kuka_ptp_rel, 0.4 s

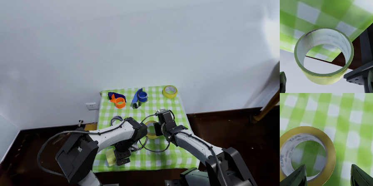R joints 20 70 33 -13 7 9, 303 -128 92, 64 11 -76, 16 -99 -1, 51. L joints -47 94 59 -79 -19 17, 160 128 91, -2 51 -86, -93 -32 -16, 97. Camera -121 -11 829, 69 -1 -72, -6 -100 -4

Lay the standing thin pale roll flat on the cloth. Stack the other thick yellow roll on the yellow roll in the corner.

R: PTP_REL {A1 -0.56, A2 7.57, A3 -1.12, A4 8.73, A5 -0.14, A6 -0.52}
R: GRIP(52.4)
L: PTP_REL {A1 2.00, A2 -0.03, A3 -6.22, A4 6.86, A5 -1.01, A6 1.70}
L: GRIP(98.2)
